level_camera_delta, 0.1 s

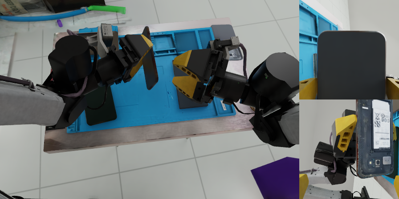R 59 396 235, -94 2 33, 7 99 12, 94. L -20 432 310, 78 22 59, 31 -95 -5, 72. Camera 556, -1 92 40, 100 1 0

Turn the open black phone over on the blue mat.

R475519501484501507500 L497494490491507470460
